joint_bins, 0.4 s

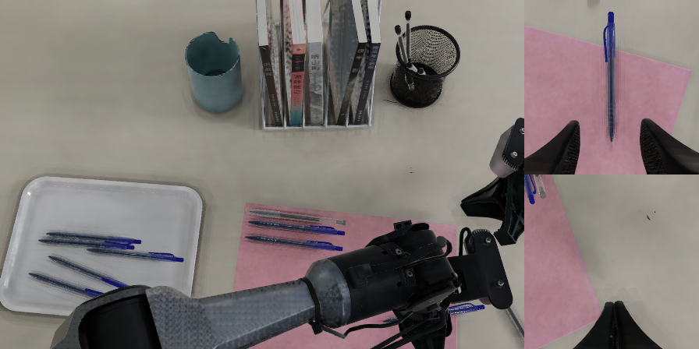R joints -21 115 -56 49 60 -110, 316 -269 36, 8 64 -76, 82 -47 -31, 0. L joints -71 126 -105 -2 59 14, 169 -175 85, 6 -22 -97, -99 -14 -3, 42. Camera 3 -4 853, 40 2 -92, 1 -100 -2

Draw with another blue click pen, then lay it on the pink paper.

128 128 128 128 128 128 0 128 128 127 129 129 128 110
